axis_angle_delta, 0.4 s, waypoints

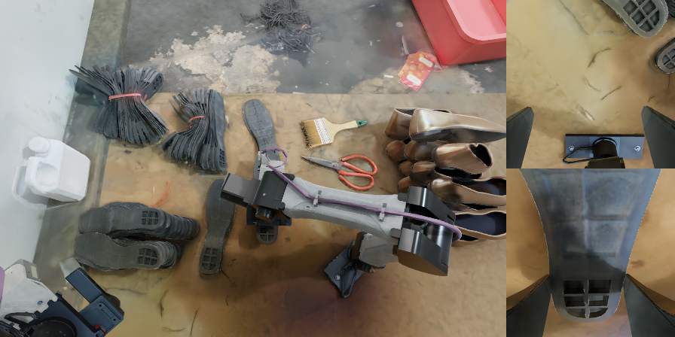R 232 -92 71, 10 -13 -99, -66 -75 3, 58. L 276 274 298, 45 0 -89, 1 -100 0, 87. Camera 167 13 821, 25 -21 -95, -64 -77 0

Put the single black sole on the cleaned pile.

right position: 3.9 12.9 1.1; rotation: 0.75 0.58 -0.31 5.5; gripper: 1.7
left position: 0.0 0.0 0.0
